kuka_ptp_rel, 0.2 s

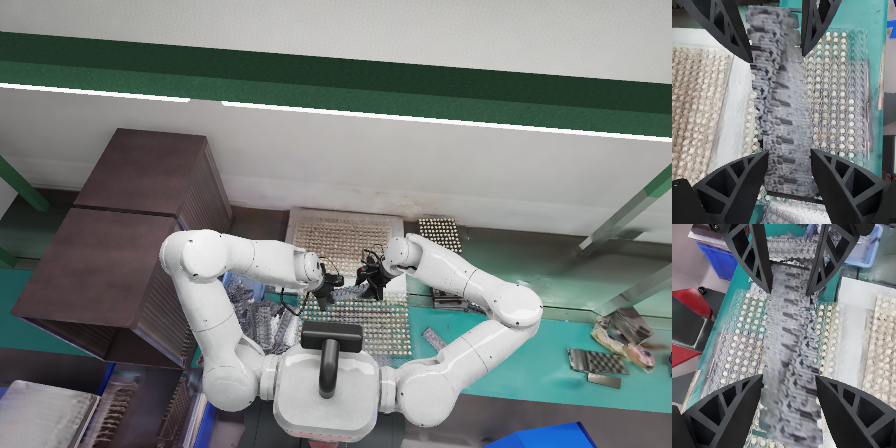R joints 23 -38 -33 -111 50 22 53, 341 -80 296, -12 46 -88, 97 26 0, 40. L joints -52 -69 57 -127 -106 19 -7, 317 15 288, 13 -35 -93, -99 -15 -8, 41. Camera -166 -7 1457, 54 2 -84, 9 -100 3

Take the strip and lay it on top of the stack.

R: PTP_REL {A1 0.04, A2 -0.10, A3 -0.03, A4 0.00, A5 -0.02, A6 0.09, A7 0.00}
R: GRIP(27.5)
L: GRIP(30.7)
